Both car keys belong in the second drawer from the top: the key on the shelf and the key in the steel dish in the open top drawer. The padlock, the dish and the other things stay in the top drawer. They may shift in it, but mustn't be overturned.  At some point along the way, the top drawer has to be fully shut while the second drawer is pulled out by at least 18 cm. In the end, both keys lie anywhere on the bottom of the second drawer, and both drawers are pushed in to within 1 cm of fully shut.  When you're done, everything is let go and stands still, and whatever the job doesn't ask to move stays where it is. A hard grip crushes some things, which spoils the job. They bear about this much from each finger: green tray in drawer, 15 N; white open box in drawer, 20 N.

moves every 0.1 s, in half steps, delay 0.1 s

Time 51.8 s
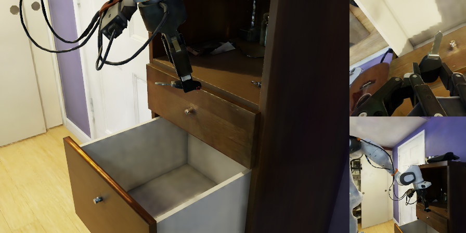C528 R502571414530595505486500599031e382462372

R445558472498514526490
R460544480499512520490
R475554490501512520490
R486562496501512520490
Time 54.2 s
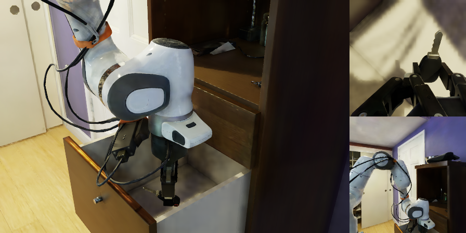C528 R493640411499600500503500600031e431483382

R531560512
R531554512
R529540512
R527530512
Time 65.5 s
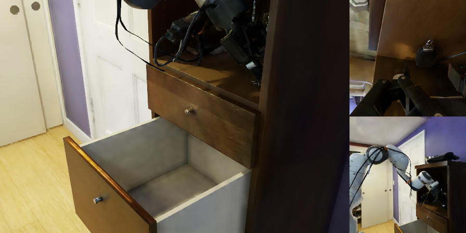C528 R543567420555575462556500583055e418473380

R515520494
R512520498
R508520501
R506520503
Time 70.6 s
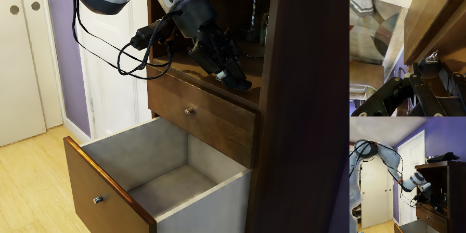C528 R523569413553578466554499584031e400465376

R394470461506478517490
R390470464507472521490
R403472470505474519490
R402480478507470521490
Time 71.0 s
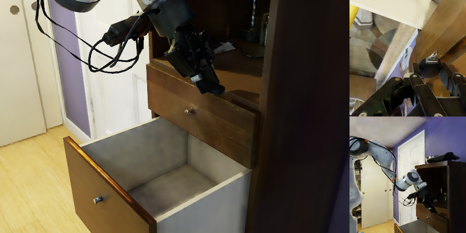C528 R512570410548584475546500589031e389463374

R399490488507466523490
R416492492505472519490
R425510504505470521490
R431528515505468525490
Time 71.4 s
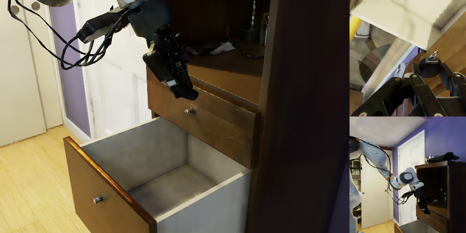C528 R499572408540591485533501595031e379462371

R445528516505472521490
R454540524505472523490
R461550531503470525490
R469554534503470525490
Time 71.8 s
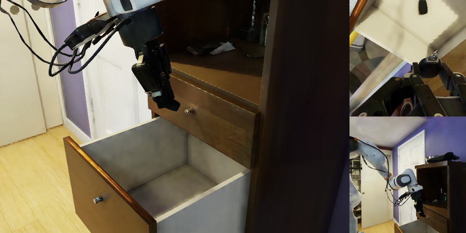C528 R492578410531595491522502598031e378462370

R470564538502470527490
R472570540504468527490
R476564541504470527490
R480566544504470527490
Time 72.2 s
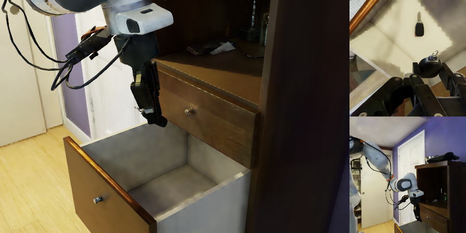C528 R485591414518598496507503600031e386462372

R481566546504468527490
R486562544502470527490
R494568542503474521490
R501576538502480516490
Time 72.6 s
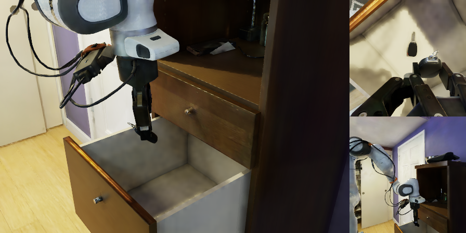C528 R481601418508600499495502600031e395464375

R505582535502484514490
R508562529503486510490
R514564528503490508490
R520568527501492504490
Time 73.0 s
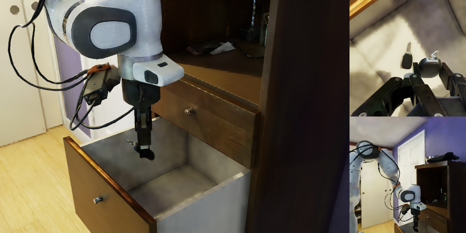C528 R480614421501600499489501599031e407468380

R523576525502494502490
R521562521
R524568519
R525572520
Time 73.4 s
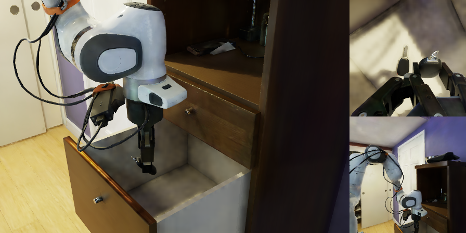C528 R481625423500600501489499599031e415473384

R527580520
R526564518498494500490
R526568518
R528564518
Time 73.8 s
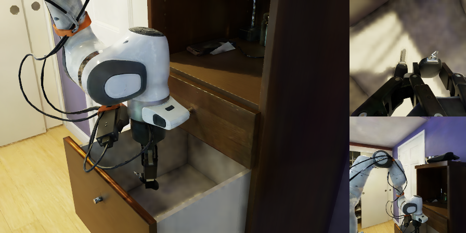C528 R482636424499600501488499599031e424479388

R528562518
R526556518
R524544518
R522534515
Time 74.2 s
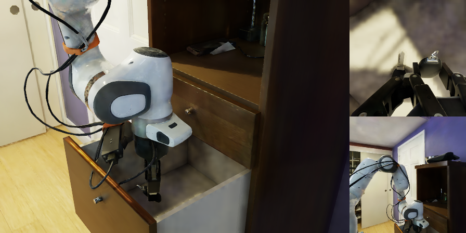C528 R483646425499600501488498599031e431486391

R522524515
R520518513
R520514513
R518512513
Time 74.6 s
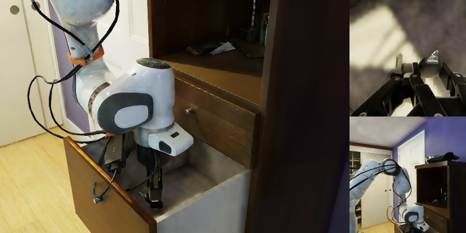C528 R484652425499600502488498599031e434490393

R519512511
R517512510
R517508510
R517502510
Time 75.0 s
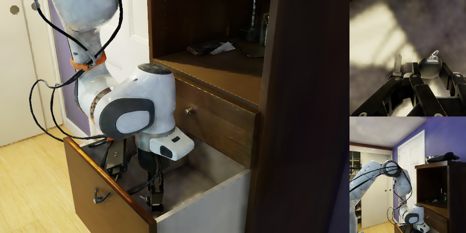C528 R484654426499600502488498599031e436492394

R515496510
R515492510
R515492510
R515490508
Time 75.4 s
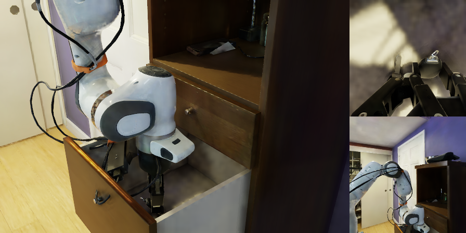C528 R485655426499600502488498599031e436493395

R513492508
R513492508
R513492508
R513490508
R513490508
R511492508
R507492505
R507494505
